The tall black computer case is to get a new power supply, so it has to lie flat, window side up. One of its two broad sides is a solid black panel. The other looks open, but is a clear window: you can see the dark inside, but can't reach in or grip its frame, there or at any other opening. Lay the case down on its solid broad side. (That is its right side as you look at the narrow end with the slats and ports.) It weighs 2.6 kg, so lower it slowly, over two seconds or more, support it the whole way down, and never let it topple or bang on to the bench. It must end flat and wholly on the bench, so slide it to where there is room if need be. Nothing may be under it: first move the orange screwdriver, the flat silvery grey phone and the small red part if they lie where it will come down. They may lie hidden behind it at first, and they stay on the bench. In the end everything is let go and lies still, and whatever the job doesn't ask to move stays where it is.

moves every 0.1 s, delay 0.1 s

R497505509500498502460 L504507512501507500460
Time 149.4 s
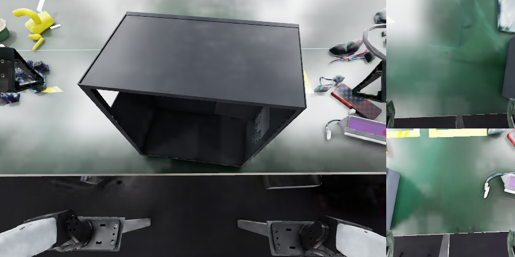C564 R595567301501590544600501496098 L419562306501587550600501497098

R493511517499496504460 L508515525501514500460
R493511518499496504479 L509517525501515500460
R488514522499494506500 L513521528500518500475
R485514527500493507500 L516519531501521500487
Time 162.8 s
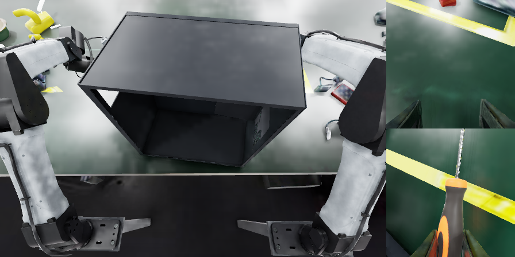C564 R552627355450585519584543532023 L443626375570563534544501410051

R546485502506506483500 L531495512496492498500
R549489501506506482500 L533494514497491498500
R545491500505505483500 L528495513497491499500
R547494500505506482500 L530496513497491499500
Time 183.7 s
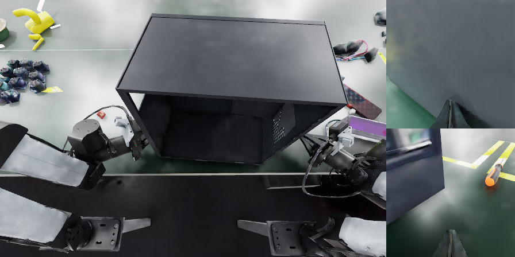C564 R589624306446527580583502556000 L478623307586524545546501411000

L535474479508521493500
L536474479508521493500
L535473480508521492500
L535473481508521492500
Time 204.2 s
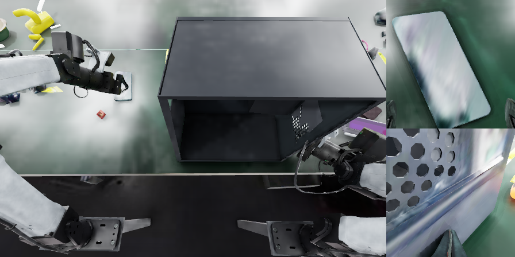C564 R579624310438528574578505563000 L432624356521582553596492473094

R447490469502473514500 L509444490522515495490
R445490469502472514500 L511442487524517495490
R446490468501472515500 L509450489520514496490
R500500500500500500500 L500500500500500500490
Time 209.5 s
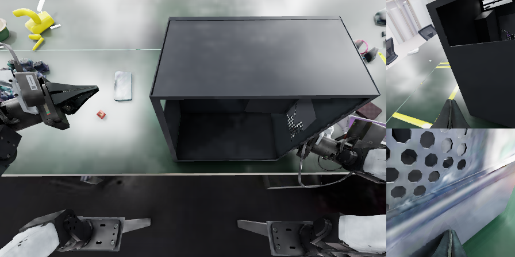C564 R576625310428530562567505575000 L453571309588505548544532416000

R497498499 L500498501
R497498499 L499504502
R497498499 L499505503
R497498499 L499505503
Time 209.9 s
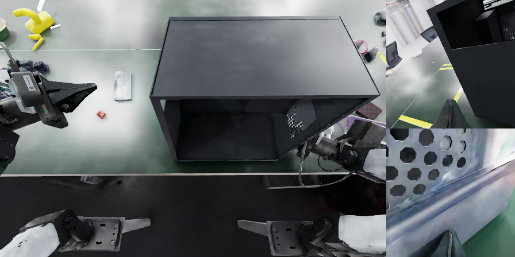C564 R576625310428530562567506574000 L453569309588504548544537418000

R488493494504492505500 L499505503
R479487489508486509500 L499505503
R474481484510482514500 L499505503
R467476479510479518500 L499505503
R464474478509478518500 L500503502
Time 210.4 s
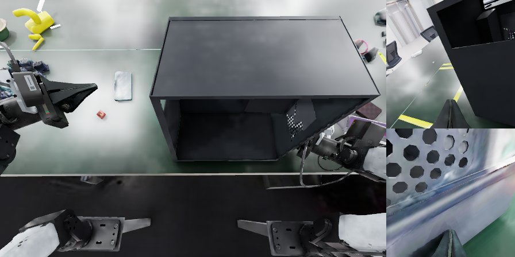C564 R576625310426528561564504576000 L453570309588504548544536418000

R460472476509477519500 L500502501
R459472476509477519500
R457473476508476519500
R456473476507476518500
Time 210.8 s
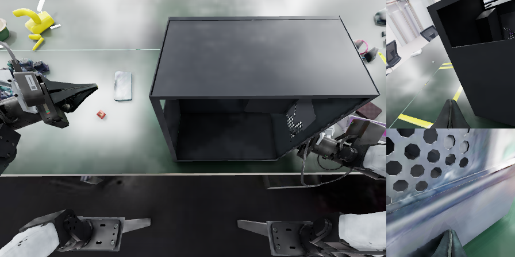C564 R576625310424527560563504578000 L453570309588504548544536417000

R456472477508476518500
R455472477509476518500
R456472477508477518500
R458472478508478518500
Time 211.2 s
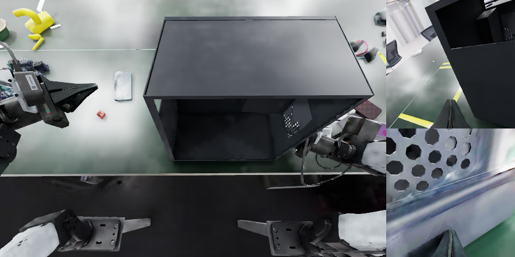C564 R573625310421526556559503581000 L453570310587504549544536418000

R459473478507479517500
R460474478506479517500
R459474478506479517500
R459474478506478517500
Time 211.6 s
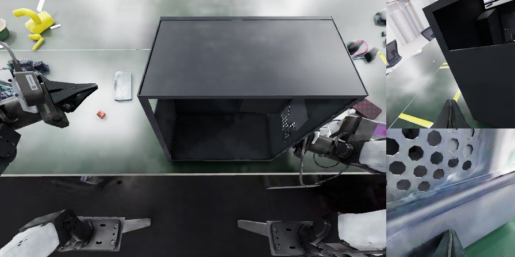C564 R571625310420526554556503583000 L452570310587504549544536418000

R459474478505478517500
R461474479506479517500
R460474479507479517500
R459474478505479517500
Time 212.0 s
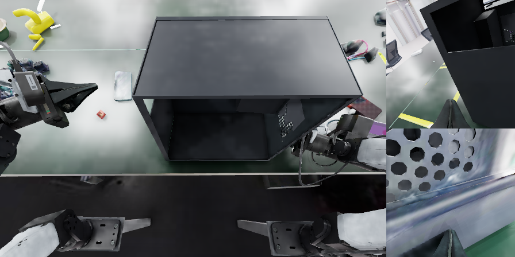C564 R569624310418525551553502585000 L452570310587504549544536418000

R460475477504479517500
R461475478504480516500
R461474479505480516500
R460475477504480516500
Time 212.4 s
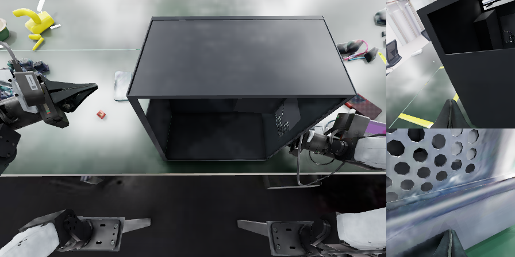C564 R567624310416525549550501586000 L452570310587504549544536418000

R462476476503480516500
R463477475502481516500
R463477475503480515500
R461478474502480515500
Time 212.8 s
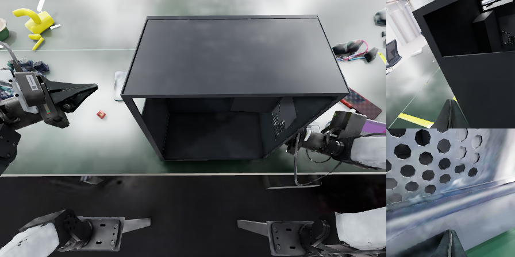C564 R565624311415524547548499587000 L453570310587504549544536418000

R463478475503480515500
R461478474502480515500
R462479474501480515500
R463479473501480514500
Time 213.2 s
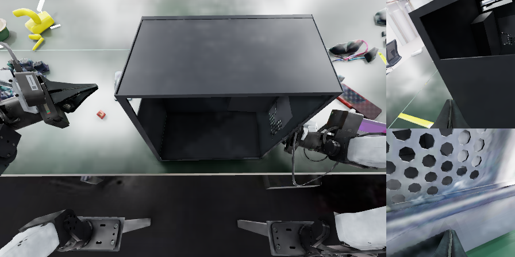C564 R562623311414524546547498588000 L453570310587504549544536418000

R463480473501480514500
R462480473502480513500
R461480473501480513500
R463481472501480513500
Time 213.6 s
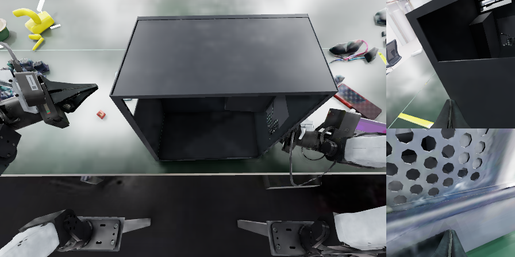C564 R560623312414524545545497589000 L453570310587504549544536418000

R463481472501480513500
R462481472501480513500
R462481471501479513500
R464482471499480513500
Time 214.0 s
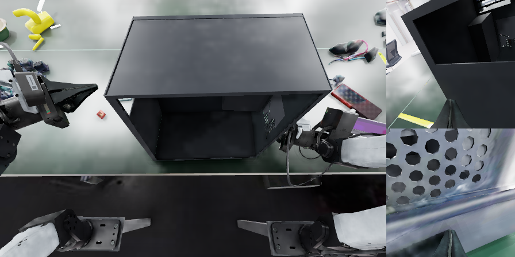C564 R558623312413523544544496590000 L453570310587504549544536418000

R465483471500480512500
R467484472500481512500
R471485473500482511500
R477491478498487508500
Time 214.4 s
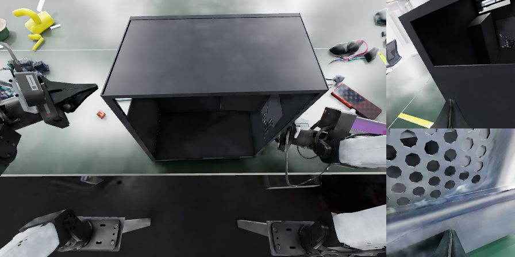C564 R557623312413523544544497590000 L453570310587504549544536418000

R482495483498490506500
R484498486497492505500
R488500487497494504500
R492502489496495503500
R494503490496496503500
R496504491497498501500
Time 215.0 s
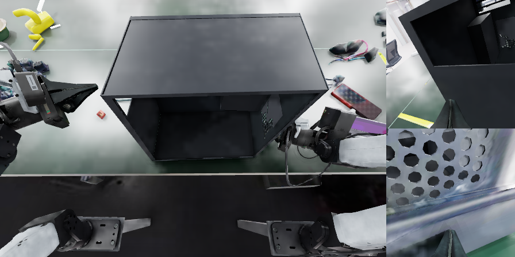C564 R557623312413523543544498590000 L453570310587504549544536418000

R499505492
R501506494497500500500
R503505497499501499500
R503504498
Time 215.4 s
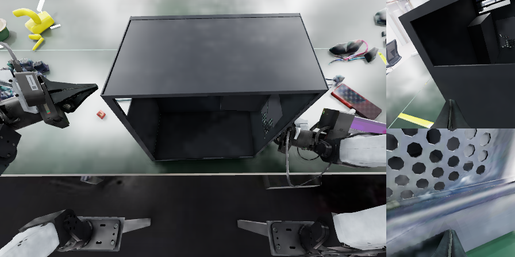C564 R557624311412524542544502590000 L453570310587504549544535418000

R503504498
R503503499
R502502500
R502502500
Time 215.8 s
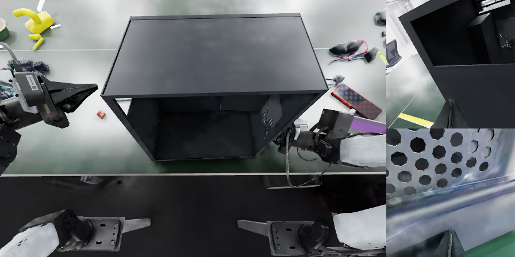C564 R557624310412525542543502590000 L453570310587504549544535418000

R502502500
R502502500
R502502500
R501502500
hold
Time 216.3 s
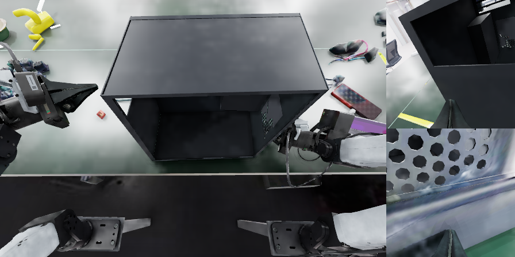C564 R558624310413525542544502590000 L453570310587504549544535418000

hold
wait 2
R504486498503501500500 L505501497499502499500
R509472496506501501500 L510501495499505498500
R509467496507500501500 L511501495499505498500
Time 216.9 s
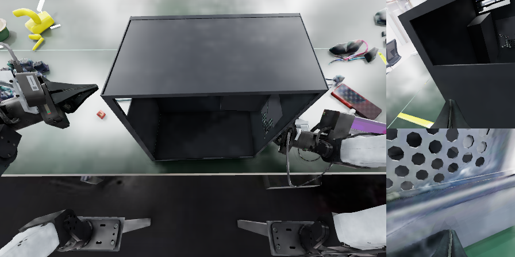C564 R559624310413525543545503589000 L453571309587504548544535417000

R506459495512499501500 L513500494499506497500
R504453495514498502500 L514500492498507497500
R504446494516498503500 L515501491497508496500
R502460494511497503500 L511500493497506497500
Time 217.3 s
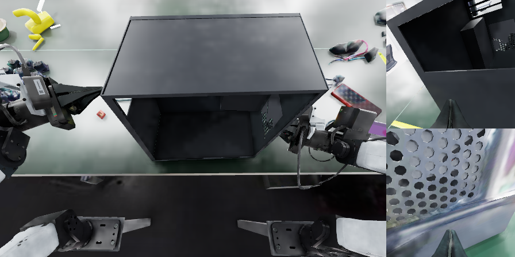C564 R561613309414521547547494588000 L456571308590502544540536416000

R500461492509497504500 L511501493496506497500
R499457492510498504500 L512501493497507497500
R499447490513498504500 L515501492498508497500
R497462489507498505500 L511502493496507498500
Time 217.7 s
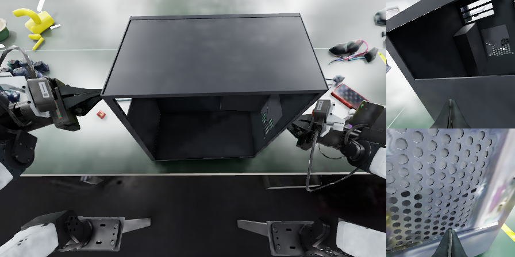C564 R563600308414514549546481587000 L460571306592500539537535414000

R497468487503498507500 L511501492496506498500
R497467486502498507500 L513500492498507498500
R497462485501498508500 L514500491499508497500
R497471486498498507500 L511501493497506497500
